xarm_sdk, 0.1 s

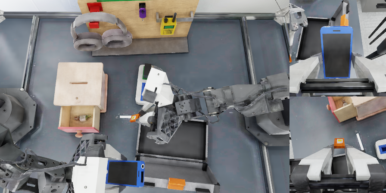R -38 -3 204, -1 70 -71, 94 -25 -25, 19. L -179 42 276, -3 -74 -67, -100 3 0, 52. Camera -163 -9 792, 30 -1 -96, 0 -100 1
right.set_servo_cartesian([-38.0, -2.7, 204.1, -160.5, -40.8, 62.3])
right.set_gripper_position(257)
left.set_servo_cartesian([-178.5, 41.7, 276.0, 179.7, -47.6, -91.7])
left.set_gripper_position(709)

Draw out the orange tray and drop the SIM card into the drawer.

right.set_servo_cartesian([-17.2, 29.2, 183.1, -155.9, -38.3, 55.4])
right.set_gripper_position(50)
left.set_servo_cartesian([-178.5, 41.7, 275.9, 179.7, -47.6, -91.7])
left.set_gripper_position(495)
